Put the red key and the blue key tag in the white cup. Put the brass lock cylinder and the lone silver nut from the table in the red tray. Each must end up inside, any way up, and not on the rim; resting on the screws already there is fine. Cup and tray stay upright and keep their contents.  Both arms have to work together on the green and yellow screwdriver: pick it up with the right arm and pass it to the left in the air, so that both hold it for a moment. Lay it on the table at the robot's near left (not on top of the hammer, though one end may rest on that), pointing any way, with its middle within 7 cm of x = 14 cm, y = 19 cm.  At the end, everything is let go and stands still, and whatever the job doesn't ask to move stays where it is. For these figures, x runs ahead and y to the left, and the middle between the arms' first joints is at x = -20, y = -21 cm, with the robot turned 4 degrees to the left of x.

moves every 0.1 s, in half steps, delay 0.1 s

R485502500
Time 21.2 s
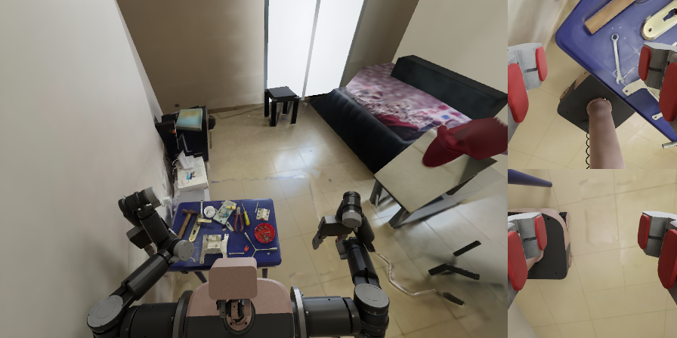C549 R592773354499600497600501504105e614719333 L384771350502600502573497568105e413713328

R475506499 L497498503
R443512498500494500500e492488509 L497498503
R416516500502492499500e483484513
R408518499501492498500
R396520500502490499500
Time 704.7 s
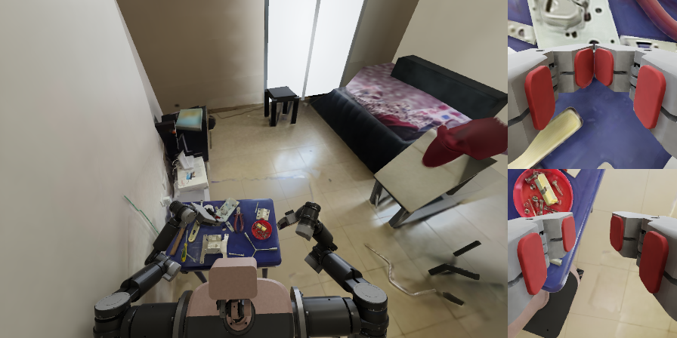C549 R541772383485594531592501539044e578729334 L442807409535589530568498426010e391738324

hold
L500496500
L500494500
R500500500500500500505 L499494498502502499500
L499496496503504497500
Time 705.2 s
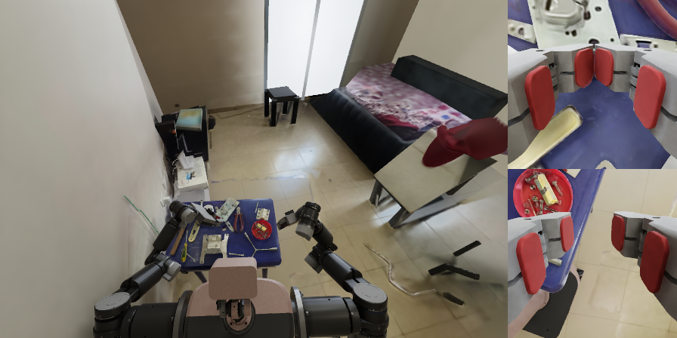C549 R541772383485594531592501539048e578729334 L442807409535589530567499426010e391738324

L498500492503506495500
L500500492503508495500
L499500496
L499502498
hold
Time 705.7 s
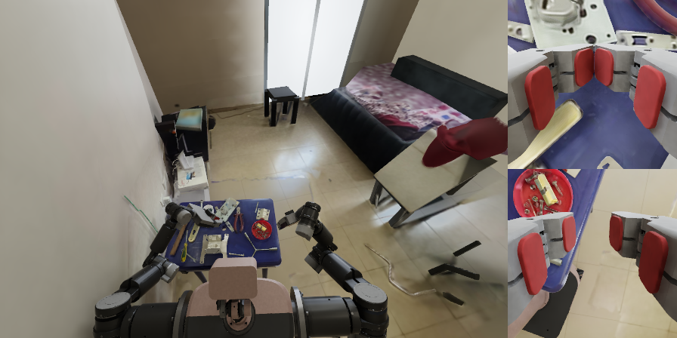C549 R541772383485594531592501539044e578729334 L441807407539587530564498423010e388740322

hold
hold
hold
R498500501500500500506
hold
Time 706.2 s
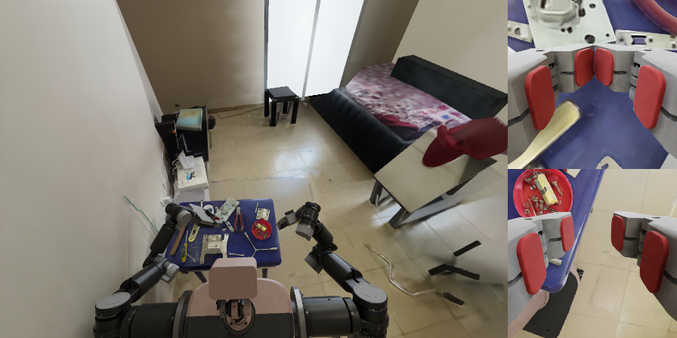C549 R541773383485594531592501539048e578729334 L442807407539587530564498423010e388740322

hold
L498502501
hold
L500502500
L501502502
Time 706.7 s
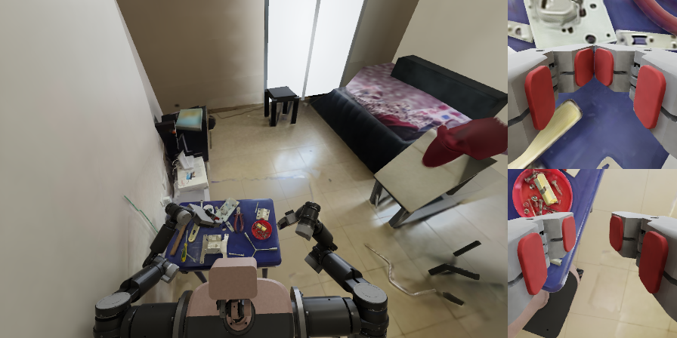C549 R541773383486594531592501539044e578729334 L441807407539587530564498423010e388740322

L500504500
hold
hold
R500500500500500500505
R500500500
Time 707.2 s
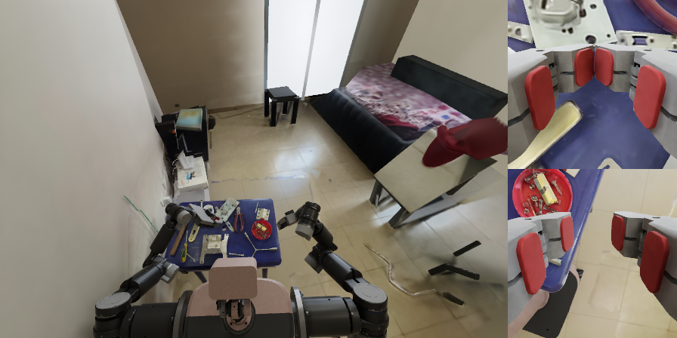C549 R541773383486594531592501539048e578729334 L442807407539587530564498423010e388740322

hold
hold
hold
hold
hold
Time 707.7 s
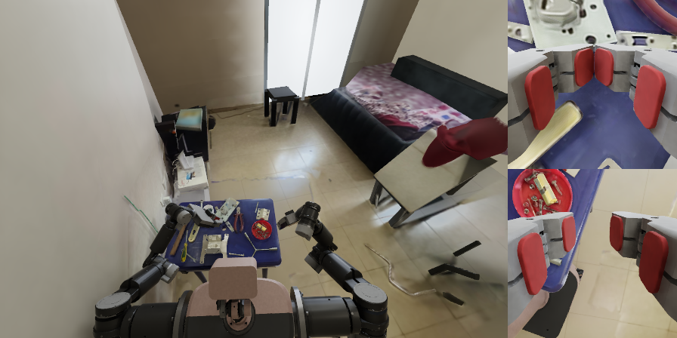C549 R541773383486594531592501539043e578729334 L442807407539587530564498423010e388740322

R500500500500500500506
R500500500
hold
hold
hold
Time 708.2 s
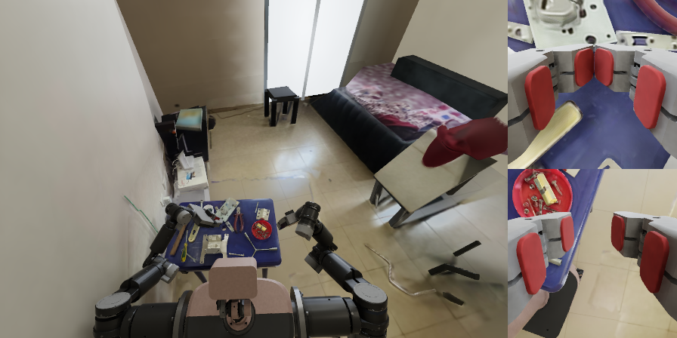C549 R541773383486594531592501539048e578729334 L442807407539587530564498423010e388740322

hold
hold
hold
hold
hold
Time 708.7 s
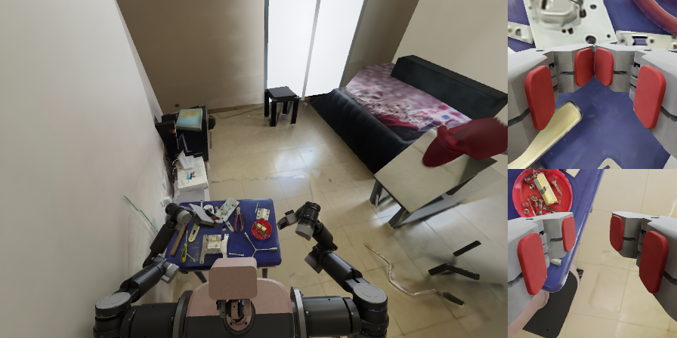C549 R541773383486594531592501539044e578729334 L442807407539587530564498423010e388740322

R502500499500500500505
hold
hold
hold
hold
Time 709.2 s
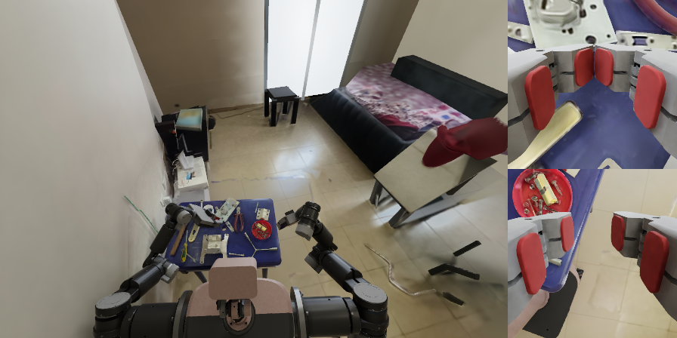C549 R541772383486594531592501539048e578729334 L442807407539587530564498423010e388740322

hold
hold
hold
hold
hold
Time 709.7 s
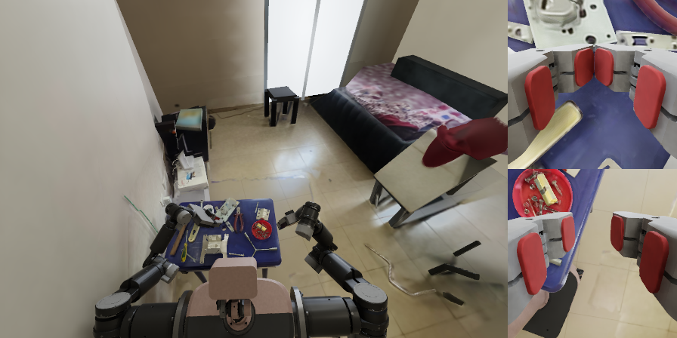C549 R541772383485594531592501539043e578729334 L442807407539587530564498423010e388740322

R500500500500500500505
hold
hold
hold
hold
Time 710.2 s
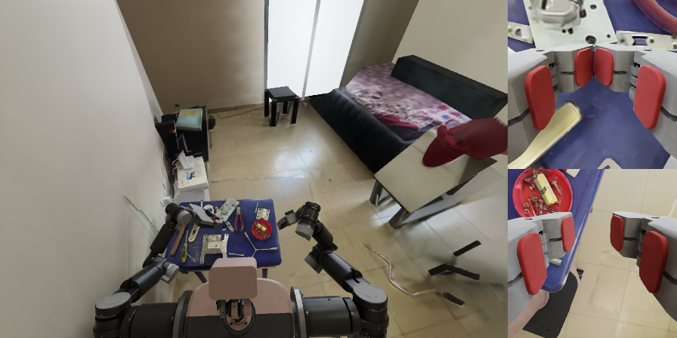C549 R541772383485594531592501539047e578729334 L442807407539587530564498423010e388740322

hold
hold
R500500500500500500505
hold
hold
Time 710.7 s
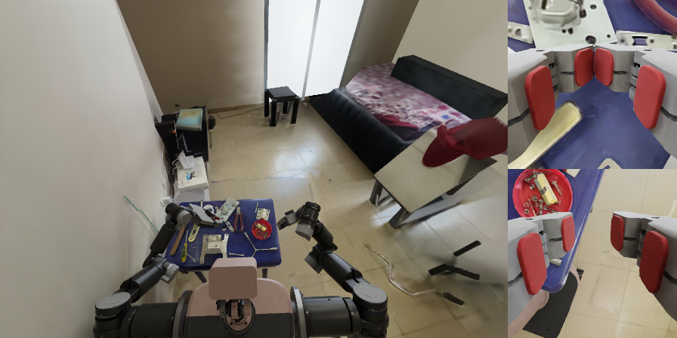C549 R541772383485594531592501539045e578729334 L442807407539587530564498423010e388740322

R500500500500500500505
hold
L504500499499500502500
R498500501500500500505 L509500495497500505500
L508500493494500508500
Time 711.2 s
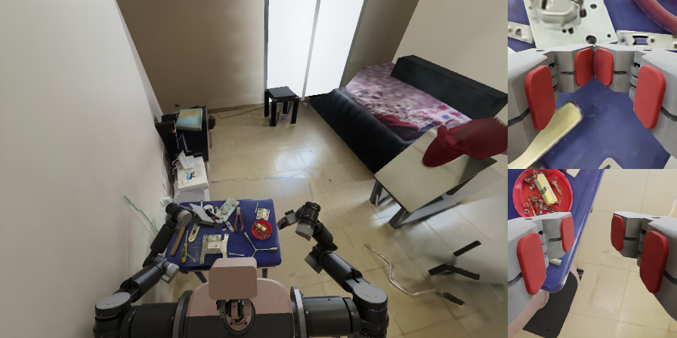C549 R541772383485594531592501539048e578729334 L441807407537588530564499423010e390738323

L508502491492500509500
L508500491492500509500
L505500490491500511500
L503500491491500511500
L503500491492500509500
